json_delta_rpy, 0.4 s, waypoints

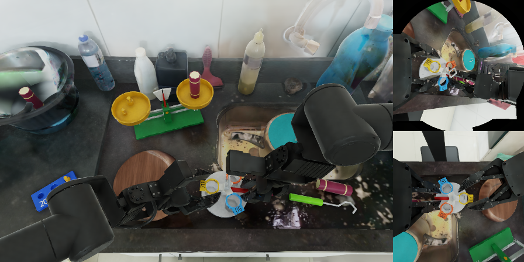R 327 23 44, 3 25 -97, 100 -10 1, 23. L 335 118 56, 33 -75 -58, -91 -41 1, 56. Camera 140 162 691, 50 -1 -87, -1 -100 0

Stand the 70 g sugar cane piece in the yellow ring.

{"right": {"position": {"x": -3.6, "y": -30.9, "z": 29.6}, "rotation": {"roll": 0.0, "pitch": 0.1, "yaw": 0.0}}, "left": {"position": {"x": 5.9, "y": 23.9, "z": 43.0}, "rotation": {"roll": 0.4, "pitch": -0.1, "yaw": 1.9}}}
